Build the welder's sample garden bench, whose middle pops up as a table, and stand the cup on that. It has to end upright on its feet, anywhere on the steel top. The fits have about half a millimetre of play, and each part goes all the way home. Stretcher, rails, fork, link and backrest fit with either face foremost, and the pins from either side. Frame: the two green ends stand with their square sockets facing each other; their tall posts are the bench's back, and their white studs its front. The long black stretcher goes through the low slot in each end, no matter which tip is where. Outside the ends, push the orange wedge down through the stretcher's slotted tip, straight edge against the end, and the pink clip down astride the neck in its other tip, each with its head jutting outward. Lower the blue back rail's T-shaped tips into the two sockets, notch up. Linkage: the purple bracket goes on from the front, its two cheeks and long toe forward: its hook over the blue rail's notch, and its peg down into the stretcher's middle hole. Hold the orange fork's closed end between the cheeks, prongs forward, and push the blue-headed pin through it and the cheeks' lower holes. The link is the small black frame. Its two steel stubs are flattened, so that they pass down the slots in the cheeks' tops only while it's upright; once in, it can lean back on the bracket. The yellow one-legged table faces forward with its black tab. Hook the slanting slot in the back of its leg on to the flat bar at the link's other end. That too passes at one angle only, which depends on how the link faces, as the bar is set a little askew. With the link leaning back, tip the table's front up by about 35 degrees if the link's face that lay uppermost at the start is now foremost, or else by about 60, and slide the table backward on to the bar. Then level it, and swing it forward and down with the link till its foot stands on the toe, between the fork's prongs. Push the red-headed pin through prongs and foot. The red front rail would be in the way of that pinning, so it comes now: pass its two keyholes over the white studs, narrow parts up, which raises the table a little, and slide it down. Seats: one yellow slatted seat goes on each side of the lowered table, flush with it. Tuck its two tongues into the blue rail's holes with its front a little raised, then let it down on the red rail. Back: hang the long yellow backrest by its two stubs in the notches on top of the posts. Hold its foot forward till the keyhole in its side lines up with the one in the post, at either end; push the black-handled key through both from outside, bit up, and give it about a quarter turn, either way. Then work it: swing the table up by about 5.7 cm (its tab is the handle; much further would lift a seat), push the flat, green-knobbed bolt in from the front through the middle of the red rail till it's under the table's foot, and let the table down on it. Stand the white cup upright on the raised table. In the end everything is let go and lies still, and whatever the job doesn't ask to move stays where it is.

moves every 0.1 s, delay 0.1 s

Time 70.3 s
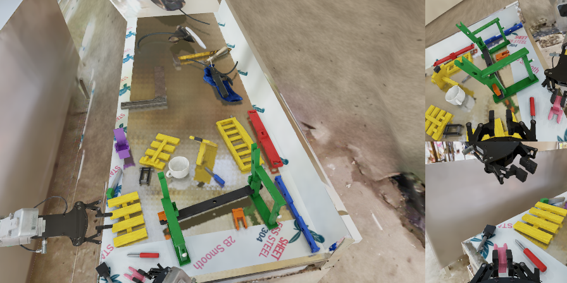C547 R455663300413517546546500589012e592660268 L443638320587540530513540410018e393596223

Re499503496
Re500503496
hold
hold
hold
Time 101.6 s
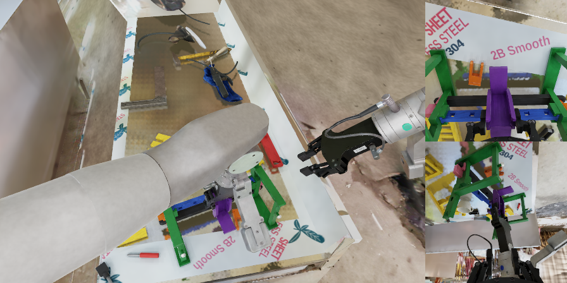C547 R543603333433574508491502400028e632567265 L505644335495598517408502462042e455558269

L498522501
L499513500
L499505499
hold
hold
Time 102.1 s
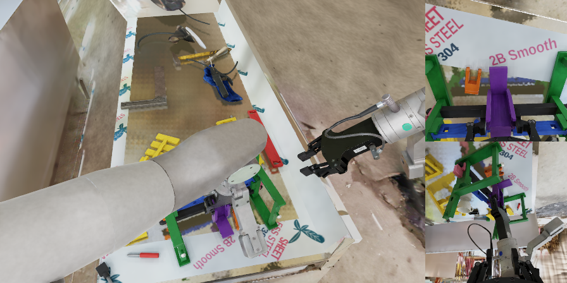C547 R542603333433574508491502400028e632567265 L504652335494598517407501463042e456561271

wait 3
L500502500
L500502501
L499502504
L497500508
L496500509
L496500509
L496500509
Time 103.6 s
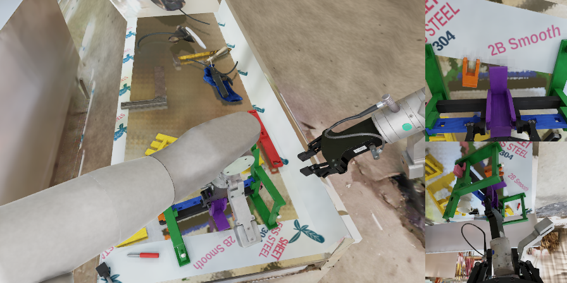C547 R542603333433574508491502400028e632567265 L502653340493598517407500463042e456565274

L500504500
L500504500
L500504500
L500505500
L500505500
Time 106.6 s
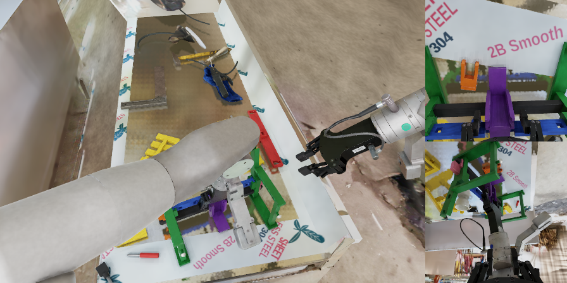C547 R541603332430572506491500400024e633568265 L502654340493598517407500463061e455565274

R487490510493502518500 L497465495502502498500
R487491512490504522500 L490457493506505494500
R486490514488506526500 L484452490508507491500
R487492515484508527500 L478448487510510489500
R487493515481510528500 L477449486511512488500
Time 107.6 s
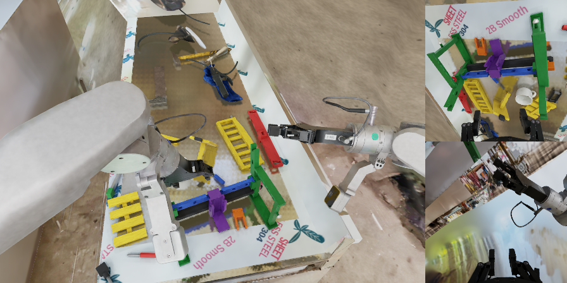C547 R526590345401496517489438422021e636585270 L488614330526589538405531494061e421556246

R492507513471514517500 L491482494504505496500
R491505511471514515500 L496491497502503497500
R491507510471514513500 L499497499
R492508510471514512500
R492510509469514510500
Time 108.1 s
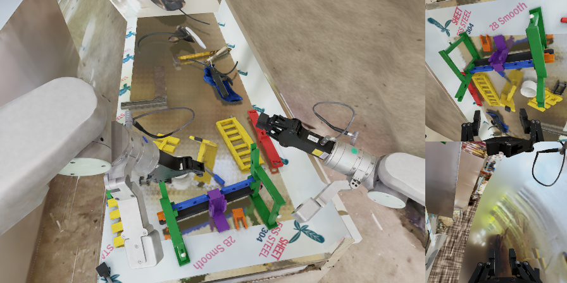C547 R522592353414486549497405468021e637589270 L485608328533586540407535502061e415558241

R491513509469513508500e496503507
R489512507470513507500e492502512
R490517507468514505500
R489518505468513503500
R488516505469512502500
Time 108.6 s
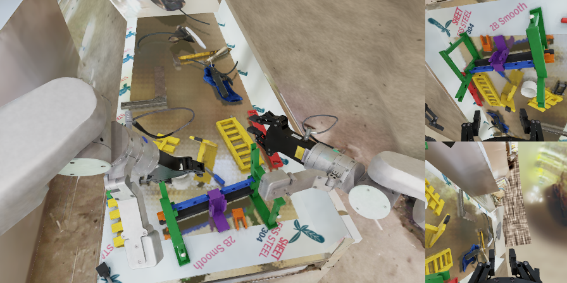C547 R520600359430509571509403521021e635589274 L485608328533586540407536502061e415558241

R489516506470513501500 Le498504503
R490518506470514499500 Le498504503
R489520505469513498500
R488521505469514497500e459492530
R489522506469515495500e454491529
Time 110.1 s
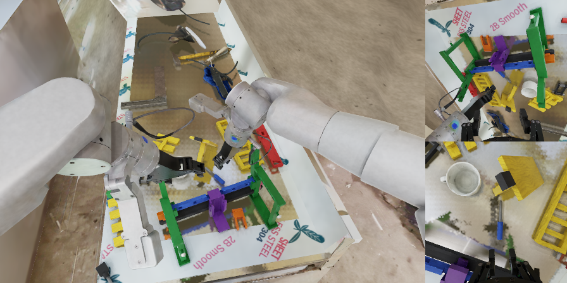C547 R505650369483596521573498569021e570573299 L485608328534586539407536502061e414559241

R500527502499504501500
R503521500
R501512500
R501505500
hold
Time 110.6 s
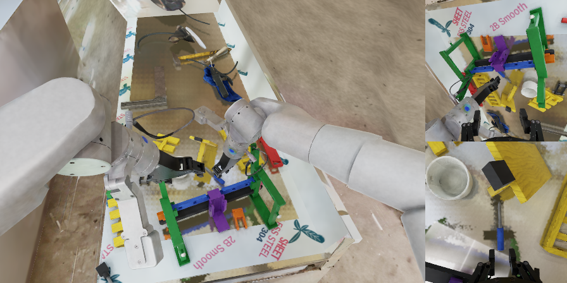C547 R505661370483596520576500565021e569578301 L485608328534586539407536502061e414559241

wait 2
R499505501
R498511502
R498515502
R499515502
R498514502
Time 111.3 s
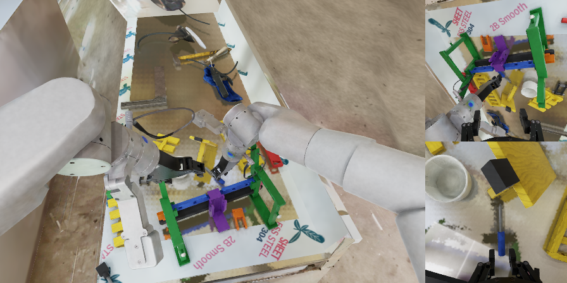C547 R504665370482596520576500565021e568581301 L485608328534586539407536502061e414559241

R498514503e500514503
R498514503e500515503
R497515501
R499509501500500501479
R499503500500500501479
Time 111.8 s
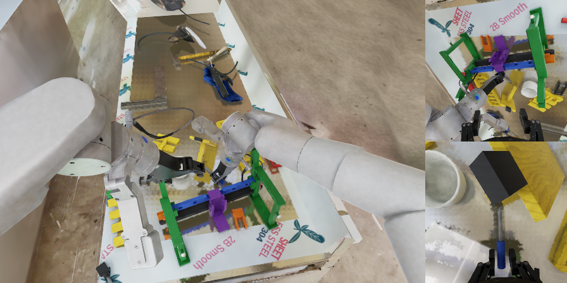C547 R504671372483596521576500565016e566587303 L485608328534586539407536502061e414559241

R500499500500500500490
R500499501500500500490
R500499501500500500490
R500496500
R500493500
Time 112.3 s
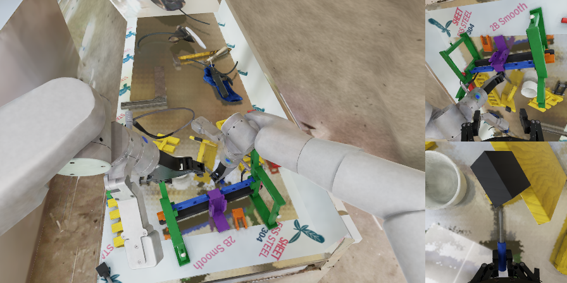C547 R503672372482596521576500565011e566587303 L485608328534586539407536502061e414559241

R500488500
R500485501
R500483501
R500481501
R500487501
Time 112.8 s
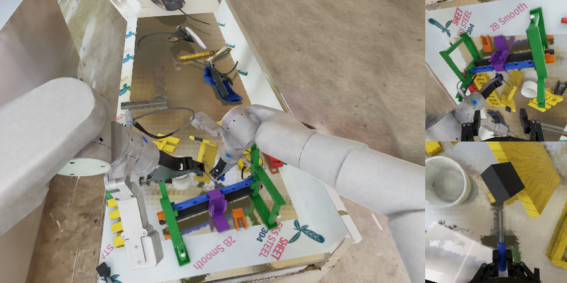C547 R503666371483596520576500565011e567584302 L485608328534586539407536502061e414559241

R500494501
hold
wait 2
R500491500 L492500500500500496500
R500483500 L483500499499500491500
R500471497501497500490 L472502497499500486500
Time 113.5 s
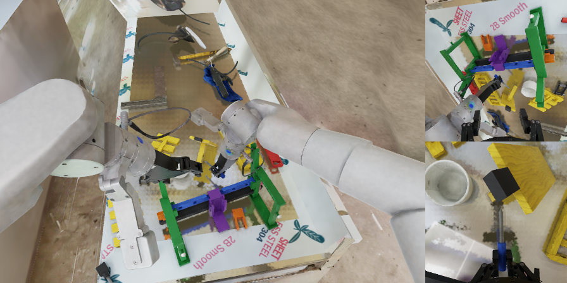C547 R503662371483596520576500565011e568581301 L483608328537584539408539502061e412562240

R500464492501494500490 L465503495499500484500
R501458481501489501490 L460506491498499482500
R503456471501484501490 L460507489498498482500
R506463456501477501490 L464509489499498484500
R507471445501471501490e538467482 L470508489500498487500e483537477
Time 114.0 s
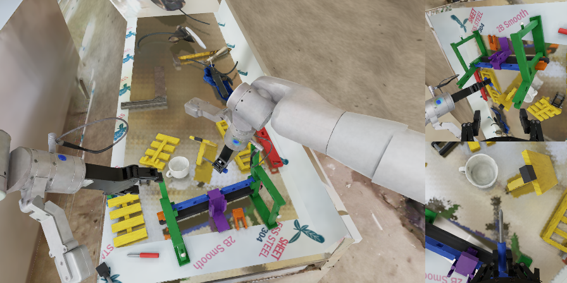C547 R504645361479596517561500579011e576571298 L466610324559571538423563501061e398578228

R507495440500470500490e533474483 L478507489499499490500e489529483
R510512444501471499490 L484506491499499492500
R510529450499476499490 L492503496500499496500
R509535459499481499490 L497501499
R507539467499484499490
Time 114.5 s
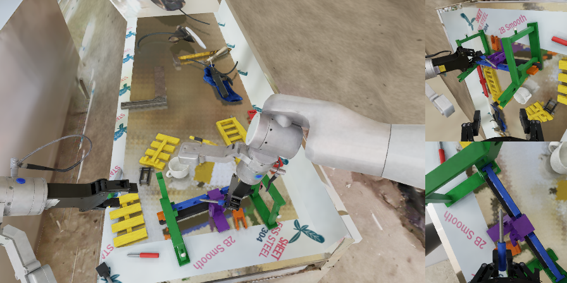C547 R507648334473596506516499599011e590563293 L457613320567563539432573499061e394589221

R505540471499487499490
R504536477499490500490
R504531482498492500490
R503525489499495500490
R502521493
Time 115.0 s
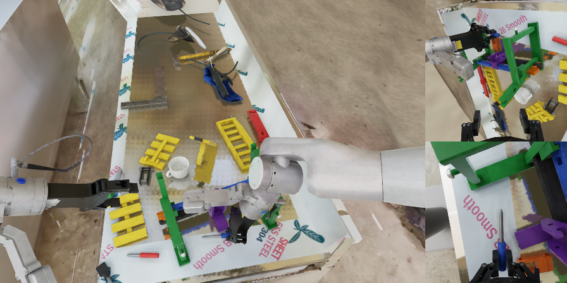C547 R509664322472596499496499600011e593568295 L457613320567563539432573499061e394589221

R501512496
R502505498
hold
hold
R500504501
R500507501
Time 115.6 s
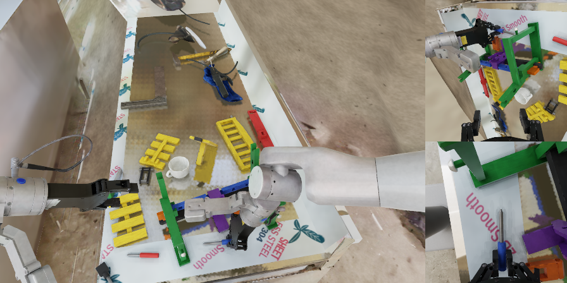C547 R509668321472596499495500600011e593570296 L457613320567563539432573499061e394589221

R501506501
R501506501
R500508501
R500507501
R501504500
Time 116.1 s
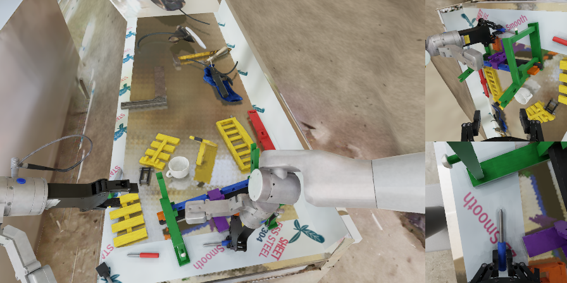C547 R509671321472596499495500600011e593571297 L457613320567563539432573499061e394589221

hold
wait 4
R500500501500500499514
R500500501500500499506
hold
hold
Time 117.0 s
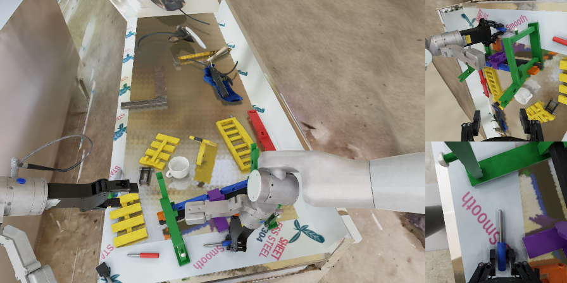C547 R509672322473596499495500600018e592572297 L457613320567563539432573500061e394589221

hold
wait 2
R501496500
R502492499500500501500
R503486500
R505482500
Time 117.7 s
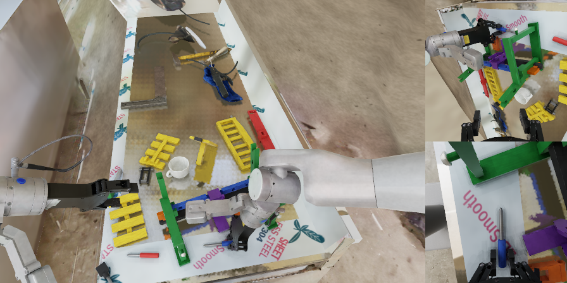C547 R510670321473596499495500600017e593571296 L457613320567563539432573500061e394589221

R504480501
R502479501
R501479501
R501479501
R501475501e508495494
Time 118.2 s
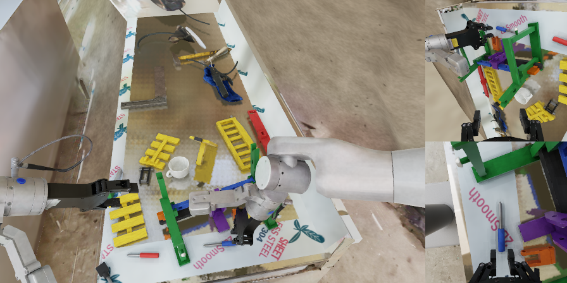C547 R512662321473596498495500600017e596566293 L457613320567563539432573500061e394589221

R500472501e507494494
R498470501
R498470502
R498469502
R499469502
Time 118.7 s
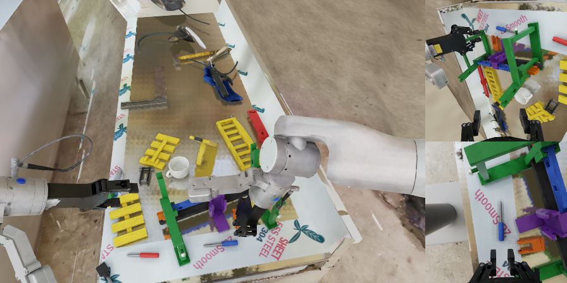C547 R512648321473596498495501600017e598561290 L457613320567563539432573500061e394589221

R499470502
R498470502
R498473502
R498477502
R499487501
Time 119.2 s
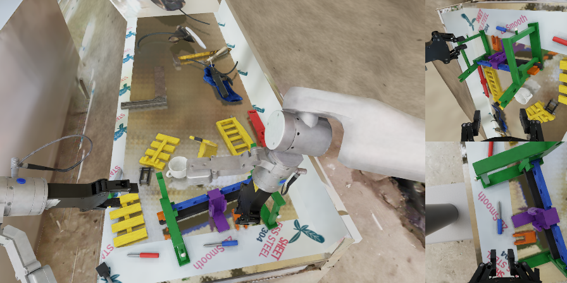C547 R512635321472596498495501600017e598556286 L457613320567563539432573500061e394589221

R499495501
hold
hold
R498499499e500501500
R495500496499499501500e501503502
R491501493498497503500e501506504
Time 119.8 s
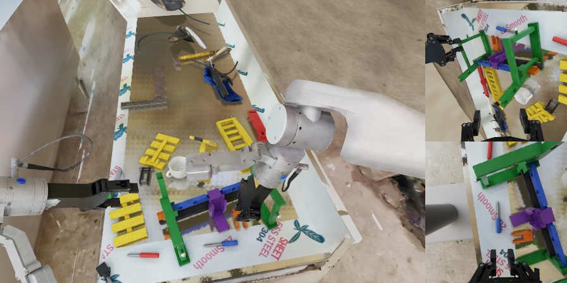C547 R512632321472596499494500600017e598555285 L457613320567563539432573500061e394589221

R488501489496496505500e503509506
R485501486495496506500e504513508
R482501483495495507500e504516510
R480500480494494509500e505520511
R478497478492493510500e506523512
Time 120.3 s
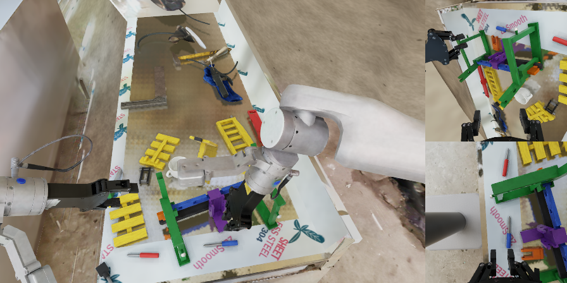C547 R504632315463592490487506599017e599561289 L457613320567563539432573500061e394589221

R478495477492493512500e506527513
R477491477492494513500e508530512
R479488477491494514500e509533512
R481485477490494516500e509535510
R484482480490495517500e511538508
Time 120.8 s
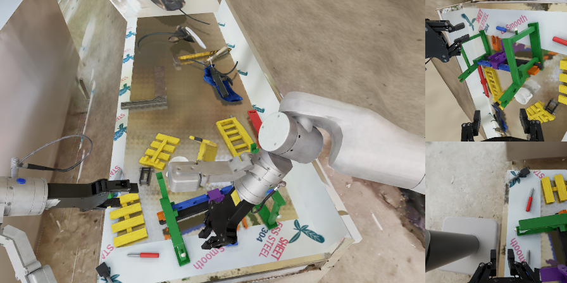C547 R493627303446580473472514595017e602575295 L457613320567563539432573500061e394589221

R487478484490496518500e511540506
R491474488491497519500e512542504
R497473494491498519500e513544501
R502471499491499519500e514544497
R507471505492502520500e515545493
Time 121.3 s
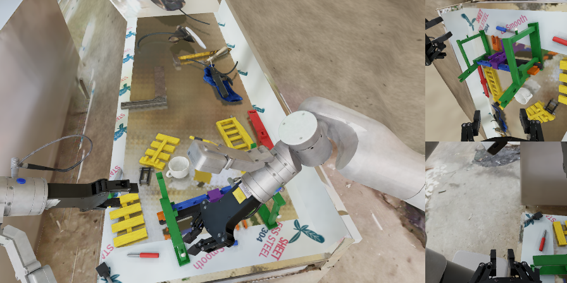C547 R488614297428556459462517591017e608592297 L457613320567563539432573500061e394589221

R513472511493504520500e517545489
R521475516493505519500e517544485
R527478521494506518500e517542481
R533481525495508517500e518540477
R538486527496510516500e519538473
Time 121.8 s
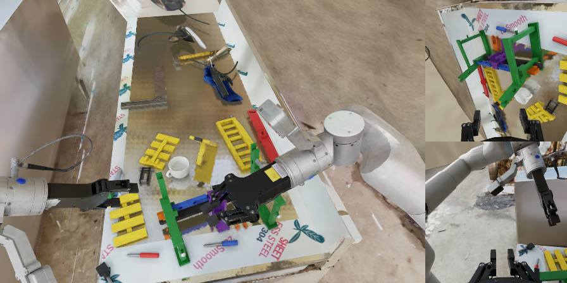C547 R497598304411521460462512592017e616615290 L457613320567563539432573500061e394589221

R543491529497512515500e520535469
R547495529498513513500e520530466
R551500527499514510500e520526464
R553504525500514508500e520522462
R555507522500515506500e520517461
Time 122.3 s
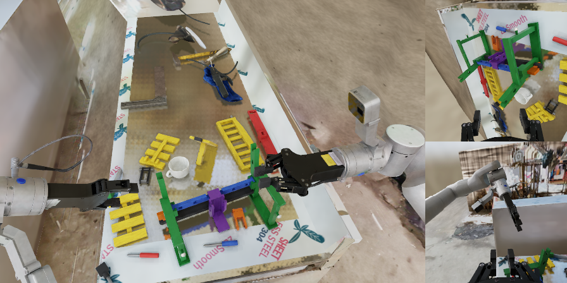C547 R520592319402497480480506598017e626630275 L457613320567563539432573500061e394589221

R555509519501515504500e519512460
R554511514503514501500e519507460
R552511511503514499500e518503461
R550511507503514497500e517499462
R547511503504513495500e516495463
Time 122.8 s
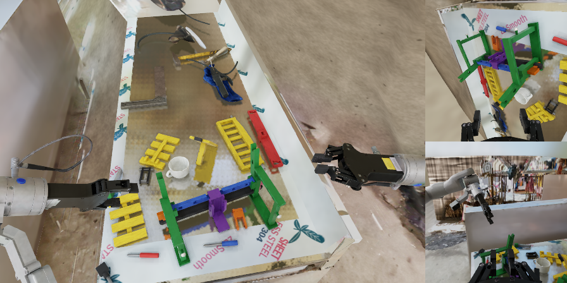C547 R545594326400493503503501600017e634635258 L457613320567563539432573500061e394589221

R542510500504511494500e515490466
R538509498504510492500e514487469
R533508496505508491500e513485472
R529505494505507490500e512483475
R524505493504506489500e511481478
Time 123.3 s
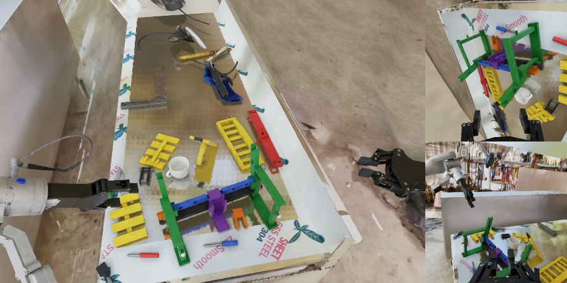C547 R566597327402501522522489597017e641630242 L457613320567563539432573500061e394589221

R519503492505504489500e509480481
R515503492505503488500e508479484
R511503493504502488500e507479487
R507502493504500489500e506480490
R504502493503499489500e505481493
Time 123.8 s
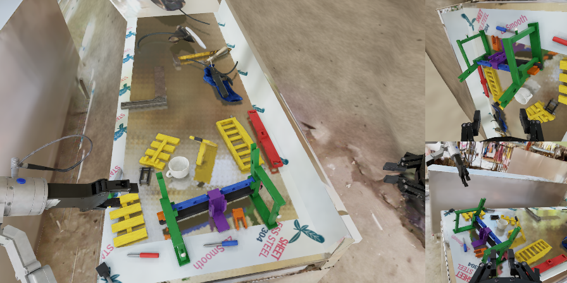C547 R576597323406517531526475593017e645621233 L457613320567563539432573500061e394589221

R502501493503499490500e505481494
R500500494504499491500e504483495
R499502494503498491500e503484497
R497502494502497492500e503486500
R496502496502497493500e502487501
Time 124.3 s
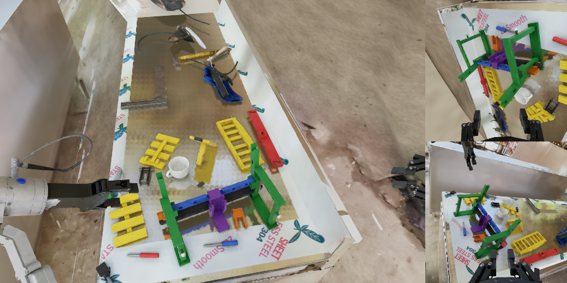C547 R578596320410531531519464591017e648612230 L457613320567563539432573500061e394589221

R496501496502497493500e502489501
R496501496502498494500e501490501
R496501497502498496500e501492501
R496502498501498497500e501494501
R497501498501498497500e501495502
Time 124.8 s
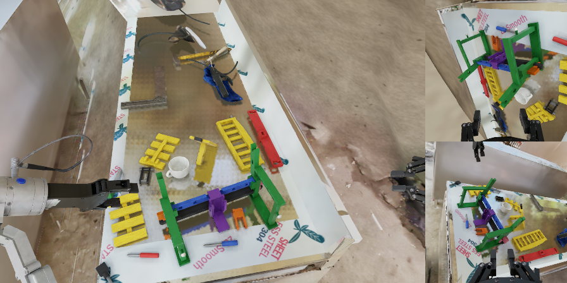C547 R577596318412538529512459590017e648607230 L457613320567563539432573500061e394589221

R498500498e500497501
R498500499e500499501
hold
hold
hold
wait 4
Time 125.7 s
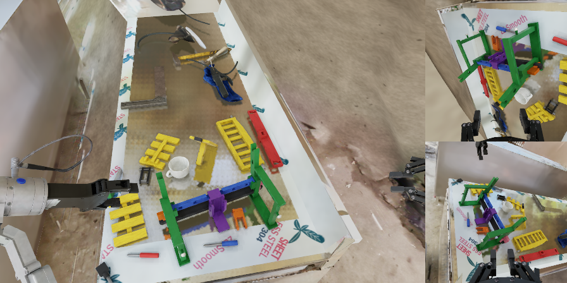C547 R576597318413540528509458590017e648606230 L457613320567563539432573500061e394589221

R500508500
R500515500
R501519500
R501519500
R501519500
R501519500
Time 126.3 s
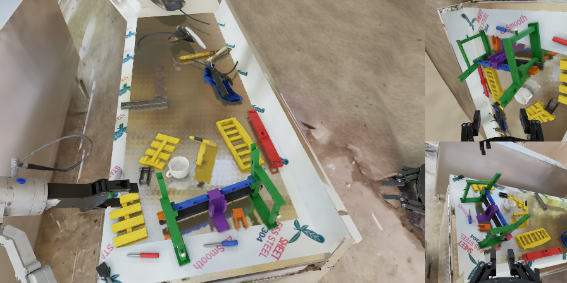C547 R576604318413540527509457590017e648607228 L457613320567563539432573500061e394589221

R501523500
R501527500
R501528500e499494490
R501525500e500493491
R501520499
